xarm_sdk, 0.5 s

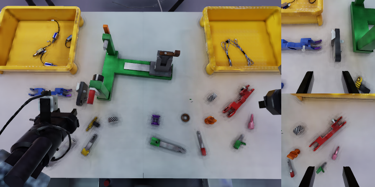R 247 -385 155, 12 -2 -99, 3 -100 3, 45. L 234 261 76, 68 0 -74, -2 -100 -2, 45. Camera 143 3 602, 29 0 -96, 1 -100 0
right.set_servo_cartesian([247.0, -385.3, 155.1, 178.5, -7.0, 2.2])
right.set_gripper_position(850)
left.set_servo_cartesian([233.6, 261.3, 75.7, -178.8, -42.6, -1.9])
left.set_gripper_position(850)

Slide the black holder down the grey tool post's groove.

left.set_servo_cartesian([242.2, 238.8, 57.9, -179.9, -45.0, -3.4])
